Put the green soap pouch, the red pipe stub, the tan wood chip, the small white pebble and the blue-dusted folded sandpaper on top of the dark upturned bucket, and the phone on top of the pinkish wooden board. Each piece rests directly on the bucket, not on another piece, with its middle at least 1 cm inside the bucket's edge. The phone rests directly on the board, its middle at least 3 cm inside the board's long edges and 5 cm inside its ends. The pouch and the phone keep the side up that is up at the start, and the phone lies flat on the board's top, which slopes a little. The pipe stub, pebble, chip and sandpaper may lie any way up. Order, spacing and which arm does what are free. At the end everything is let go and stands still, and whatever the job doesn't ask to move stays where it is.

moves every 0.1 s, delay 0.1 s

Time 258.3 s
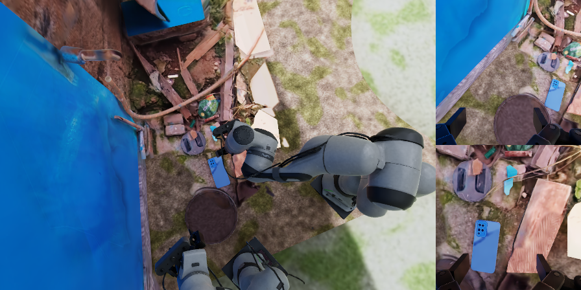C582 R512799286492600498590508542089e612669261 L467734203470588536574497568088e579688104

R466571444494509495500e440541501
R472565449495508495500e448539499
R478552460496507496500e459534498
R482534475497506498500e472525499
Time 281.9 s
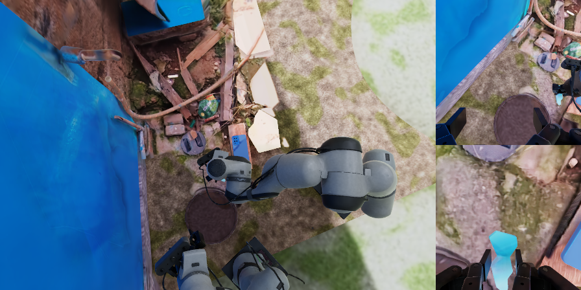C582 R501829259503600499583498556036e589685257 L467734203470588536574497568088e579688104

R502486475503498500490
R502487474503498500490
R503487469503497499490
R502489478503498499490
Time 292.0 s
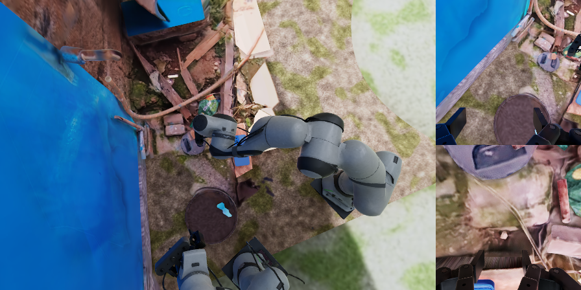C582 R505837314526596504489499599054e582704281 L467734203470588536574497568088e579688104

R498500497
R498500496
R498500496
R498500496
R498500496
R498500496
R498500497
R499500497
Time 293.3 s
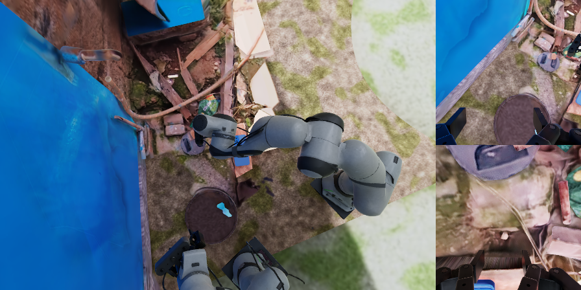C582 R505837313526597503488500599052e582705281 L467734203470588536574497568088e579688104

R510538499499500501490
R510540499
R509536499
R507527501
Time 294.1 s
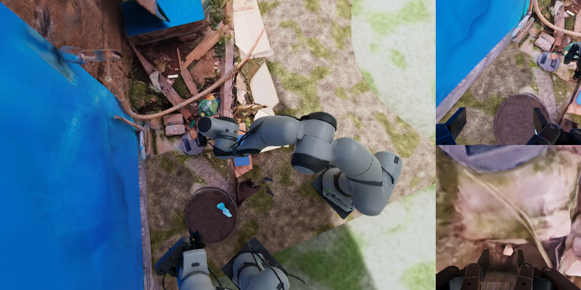C582 R509853311526597500489503599041e580712284 L467734203470588536574497568088e579688104

R504510506
R505511506
R505511506
R504509506
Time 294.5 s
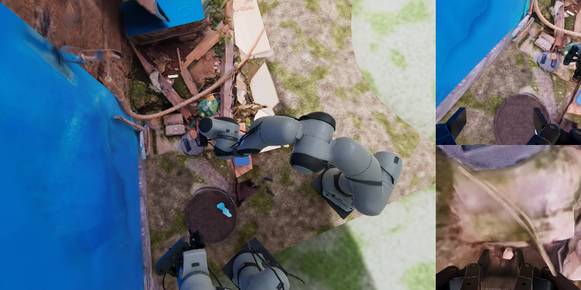C582 R510856312526597500489503599041e579714284 L467734203470588536574497568088e579688104

R503506506
R502503506
R501502506
R501501506
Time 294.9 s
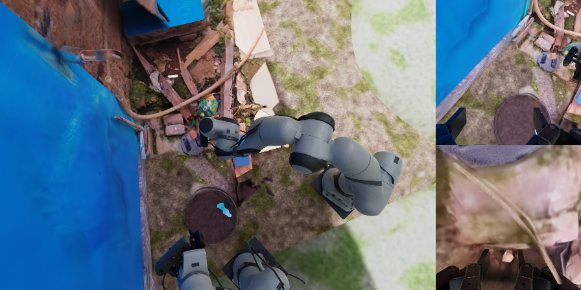C582 R510857312526597500488503599041e579714285 L467734203470588536574497568088e579688104

R502501504
R502501503
R502501502
R502501502
R502501502
R502501502
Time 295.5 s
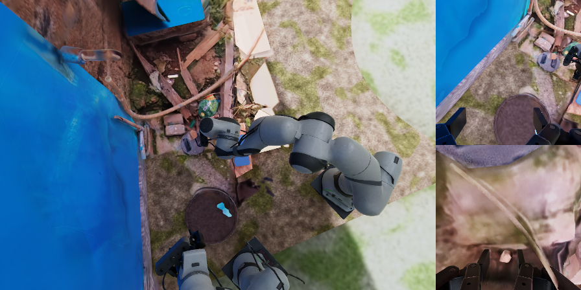C582 R510857312525597501488503599041e579714285 L467734203470588536574497568088e579688104

R503501502
R502500501
hold
hold
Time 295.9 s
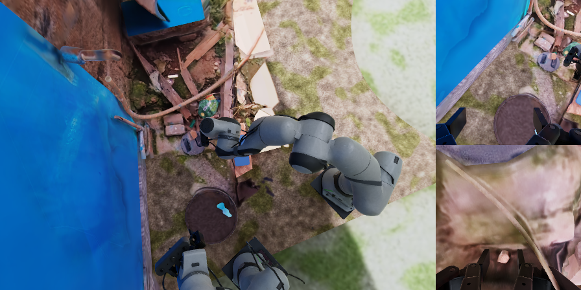C582 R511858313525597501488502599041e579714285 L467734203470588536574497568088e579688104

R501498500
R501498500
R501498500
R501498500
R501498500
R501498499
R501498499
R501498499
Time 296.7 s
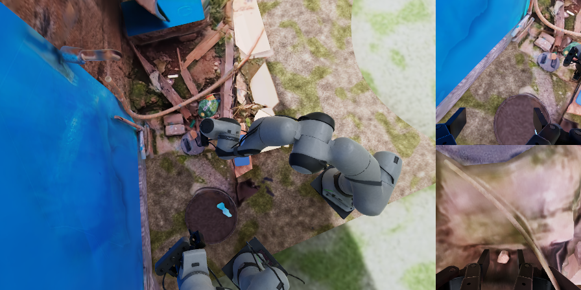C582 R511858313525597502488501599041e579714284 L467734203470588536574497568088e579688104

R501497500
R501497500
R501497500
R501497500500501500460
R500497500500501500460
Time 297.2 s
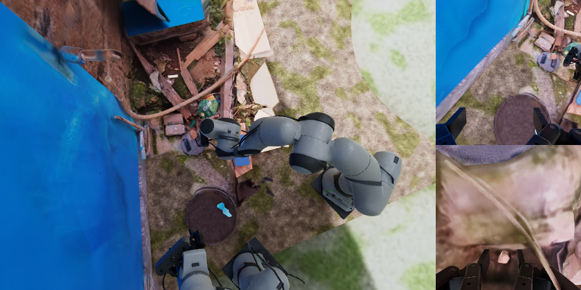C582 R511858313525597502488501599039e579714284 L467734203470588536574497568088e579688104

R501497500500500500464
R501497500500500500474
R501498500500500500484
R501498500499500500484
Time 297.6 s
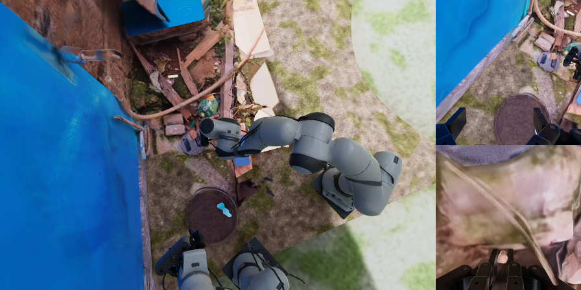C582 R511858313525597502489500599017e579714284 L467734203470588536574497568088e579688104

R501498500499500500484
R501498499
R501498499
R501498499
R501498499
R501498499
R501498499
R501498499
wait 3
R494478499
R488455498
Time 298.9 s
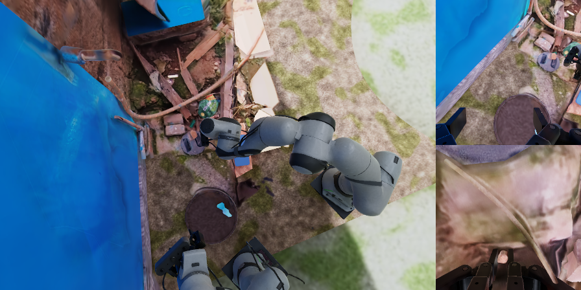C582 R511857313525597503489500599017e580712284 L467734203470588536574497568088e579688104

R485438486499501500490
R485429474
R492444459499503501490
R500462450499505501490
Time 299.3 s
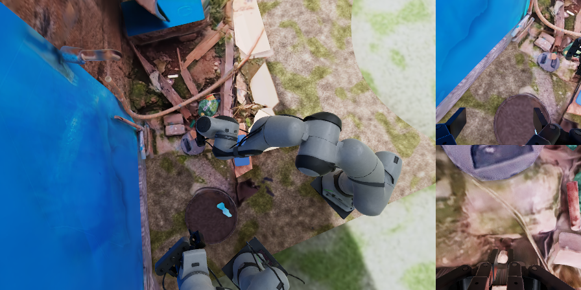C582 R505842311523597503489500599017e582706282 L467734203470588536574497568088e579688104

R507479445499507501490
R509491458499506500490
R507494460500506501490
R504494460500506503490
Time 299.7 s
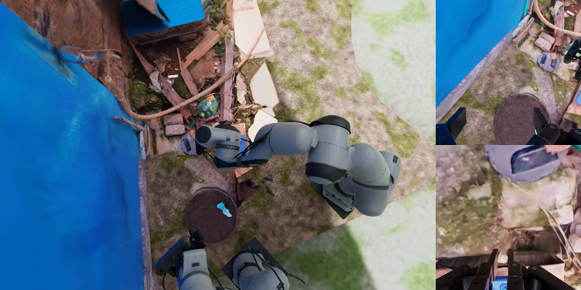C582 R506834298522597502492500600017e585697276 L467734203470588536574497568088e579688104

R503492454500507504490
R502493462500506503490
R502491460500506503490
R501490458500506504490
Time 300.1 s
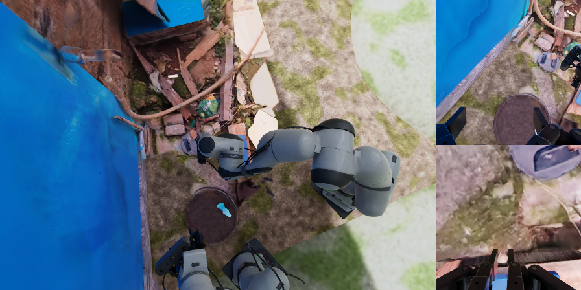C582 R507832287520598501496499600017e586693272 L467734203470588536574497568088e579688104

R501489453500507504490
R501491462500506503490
R501490460500506503490
R501490459499506504490
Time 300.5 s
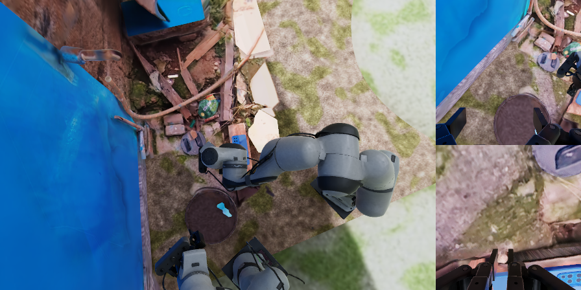C582 R508830275518598501500499600017e588688268 L467734203470588536574497568088e579688104

R500490454499507504490
R500492463499506503490
R500491460500506503490
R500491458500506504490
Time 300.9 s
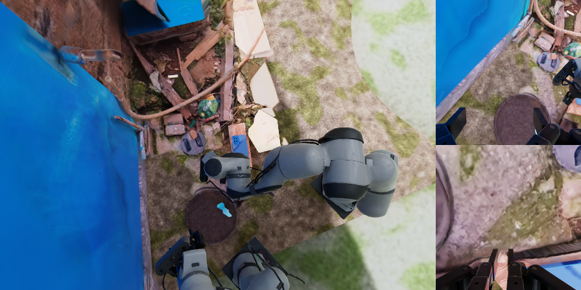C582 R509828264515599500505499600017e590685264 L467734203470588536574497568088e579688104

R500491453500507504490
R499492461500506503490
R499493460500506503490
R498493458499507503490
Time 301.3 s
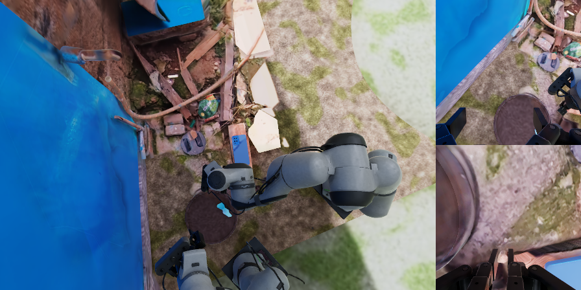C582 R510825251512599500509498600017e592683259 L467734203470588536574497568088e579688104

R498494453499507504490
R498495462499506503490
R498496460500506503490
R497496457500506503490
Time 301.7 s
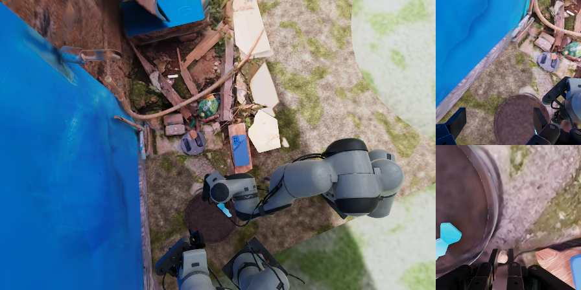C582 R511824241510600500513499599017e593681255 L467734203470588536574497568088e579688104

R496497452499507504490
R496497461499506503490
R497498459499506503490
R496499458499506503490
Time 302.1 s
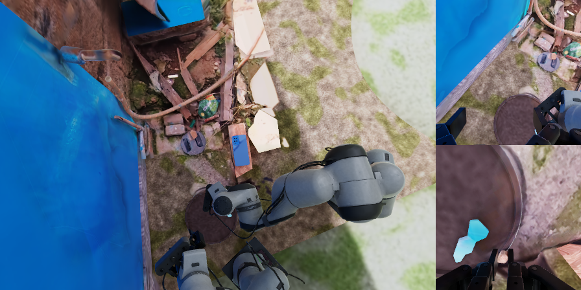C582 R511824228507600500518499598017e593681251 L467734203470588536574497568088e579688104

R495500452500507504490
R496500461500506503490
R495501459500506503490
R494502458500506503490
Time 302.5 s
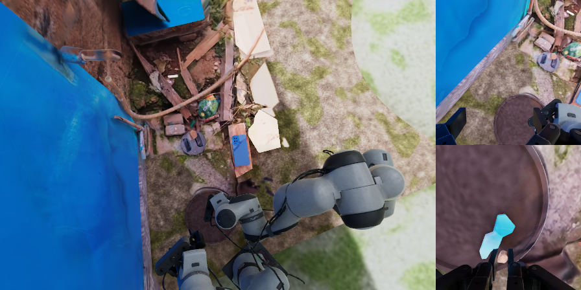C582 R511824216504600499522500597017e593681246 L467734203470588536574497568088e579688104

R493503455500506504490
R492504463500505503490
R491511467500504503490
R490517473501504502490
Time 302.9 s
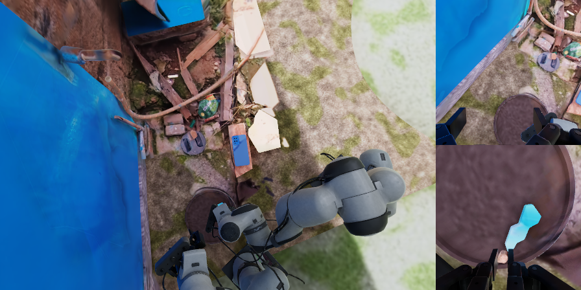C582 R512823205502600499526501597017e593681242 L467734203470588536574497568088e579688104

R488522476501504502490
R487524478501503502490
R486521482501503502490
R485520488
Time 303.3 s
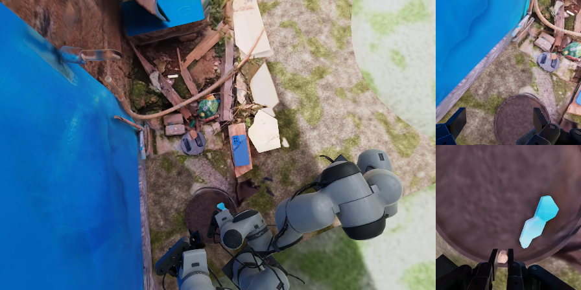C582 R513827198501600499529501596017e592683239 L467734203470588536574497568088e579688104

R485519493
R485518496
R485518496
R486518496
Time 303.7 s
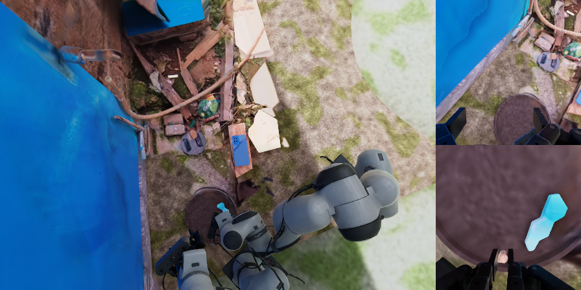C582 R513830198500600499530501595017e590685238 L467734203470588536574497568088e579688104

R486519495
R487517495
R487514495
R487511495
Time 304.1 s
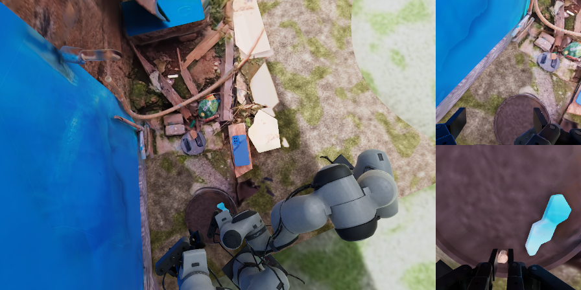C582 R513833198500600499530501595017e589686238 L467734203470588536574497568088e579688104

R487509495
R487508495
R489508495
R492506497
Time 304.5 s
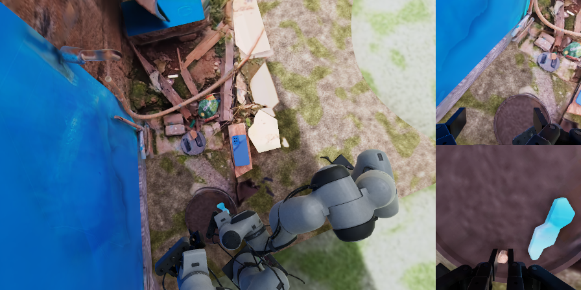C582 R511834197499600499530501595017e588688237 L467734203470588536574497568088e579688104

R495504499
R498502500
hold
R501502501
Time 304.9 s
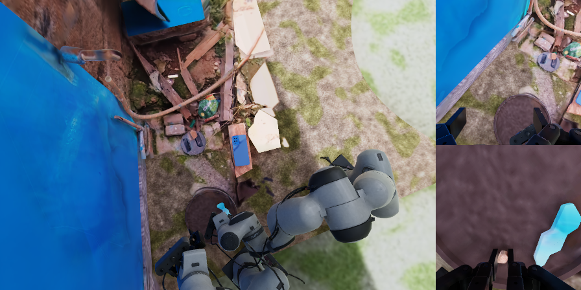C582 R509835196499600499530501595017e587689236 L467734203470588536574497568088e579688104

R501502501
R501502501500500500520
R501501501500500500520
R501501501500500500520
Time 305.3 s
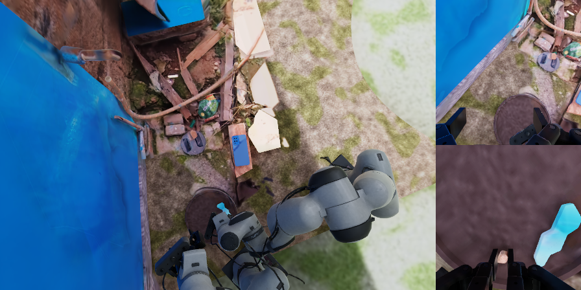C582 R510835196499600500531501595027e586689236 L467734203470588536574497568088e579688104

R501500501500500500510
R500498501
R500497501
R500497501
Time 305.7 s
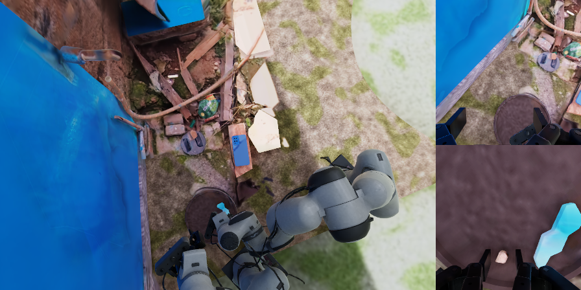C582 R509836196499600500531501595037e587689237 L467734203470588536574497568088e579688104

R501497501
R501497501
R501497500
R501497500
R501482501
R501466502
R500461516500498500500
R502459530500496500500
R506465537500494499500
R510475545500493498500
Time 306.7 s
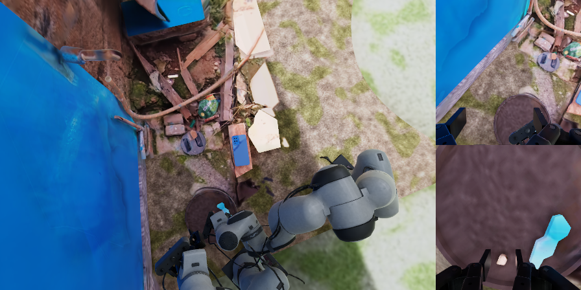C582 R505828201496600500530501596037e589686239 L467734203470588536574497568088e579688104

R514483548500492498500
R515488549500491498500
R515490536499492498500
R513489535499492499500
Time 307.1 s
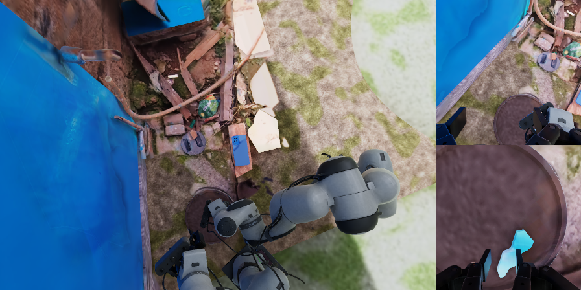C582 R504826216496600501525500597037e590684244 L467734203470588536574497568088e579688104

R510489536499491500500
R509489541499490500500
R509489533499492500500
R509489535499492501500
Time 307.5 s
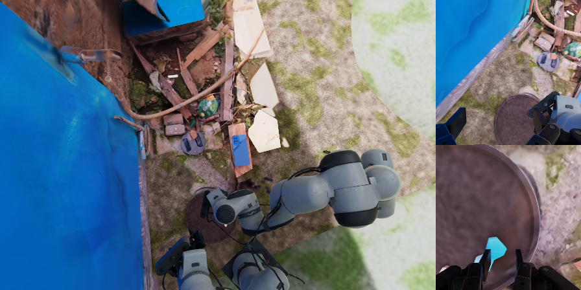C582 R503826227497600501519499598037e591683249 L467734203470588536574497568088e579688104

R508490537499491501500
R508491542499490501500
R508490533499492501500
R508491535499492501500
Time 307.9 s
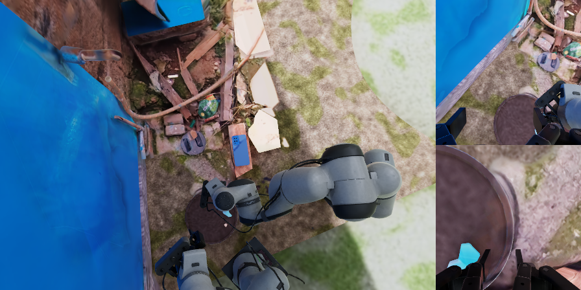C582 R502826237496600501514499599037e591683253 L467734203470588536574497568088e579688104

R507492536499491502500
R507493541499490502500
R508493532499492501500
R507495534499492501500
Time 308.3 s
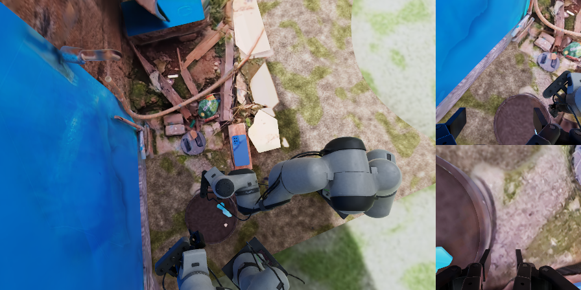C582 R501827249495600501509499600037e591683258 L467734203470588536574497568088e579688104

R505496534499491501500
R504498539499490502500
R504498530499492502500
R503501532499492502500
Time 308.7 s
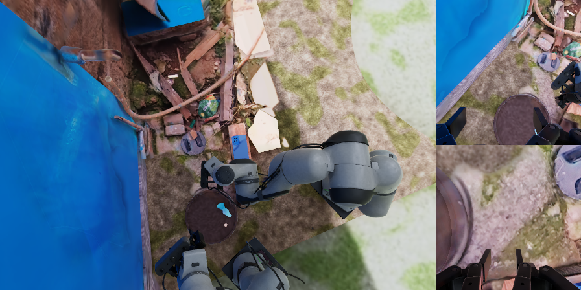C582 R501826260494600501503499600037e592683262 L467734203470588536574497568088e579688104

R501503533499491501500
R500504538499490501500
R499502530499492501500
R496503533499492502500
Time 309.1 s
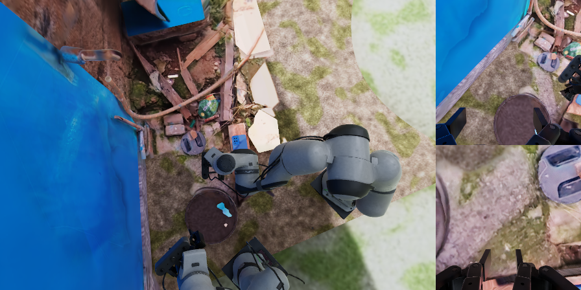C582 R502828272493600502498498600037e592684267 L467734203470588536574497568088e579688104

R495503535499491502500
R494504540499490502500
R495503531498492502500
R494504533498492502500
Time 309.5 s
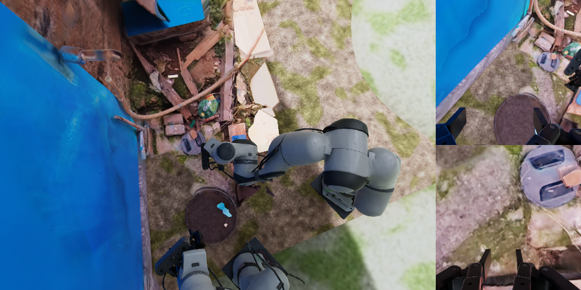C582 R501830285492600502492497600037e592686273 L467734203470588536574497568088e579688104

R494504533498492502500
R493504538498491502500
R494503529498493502500
R494504531498492502500
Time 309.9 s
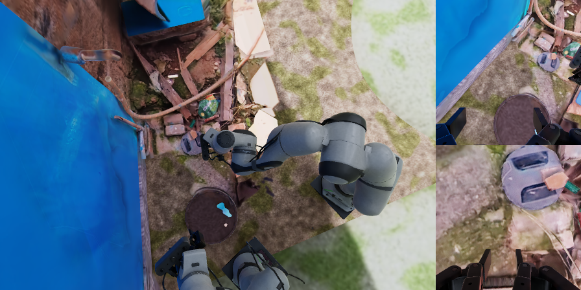C582 R500832296491600502487497599037e592689278 L467734203470588536574497568088e579688104

R493505533499491502500
R492505538499490502500
R493503530498492501500
R493505532498492501500
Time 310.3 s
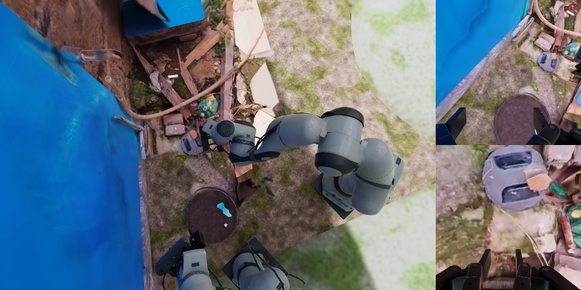C582 R498834306490599502482496598037e591693283 L467734203470588536574497568088e579688104

R494506534498492501500
R494507538498491501500
R495505529498492501500
R495506531498491501500
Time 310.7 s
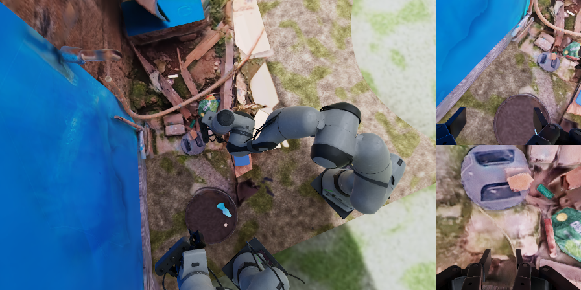C582 R497836317488599502477496597037e591697289 L467734203470588536574497568088e579688104

R494506533498491500500
R493507536498490500500
R493505530498492501500
R493505527498492501500
